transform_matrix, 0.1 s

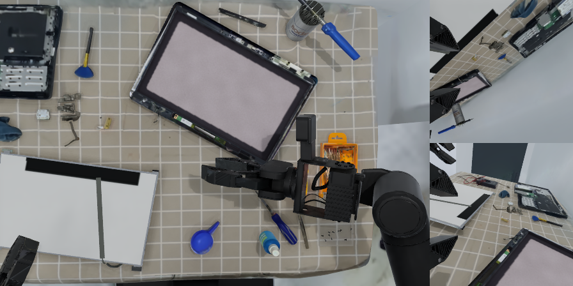R 254 -36 132, 14 87 -48, 20 -50 -84, 57. L 117 314 161, 89 -30 -33, 11 -56 82, 55. Camera 296 4 870, 1 -6 -100, 0 -100 6
right matrix: 0.970 0.200 0.136 0.254 -0.019 -0.498 0.867 -0.036 0.241 -0.844 -0.479 0.132; gripper: 0.057
left matrix: 0.437 0.115 0.892 0.117 0.770 -0.561 -0.305 0.314 0.465 0.820 -0.333 0.161; gripper: 0.055

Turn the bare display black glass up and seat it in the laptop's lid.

right matrix: 0.977 0.182 0.114 0.249 -0.016 -0.468 0.883 -0.024 0.214 -0.865 -0.455 0.127; gripper: 0.055
left matrix: 0.416 0.125 0.901 0.111 0.799 -0.523 -0.297 0.313 0.433 0.843 -0.318 0.156; gripper: 0.054
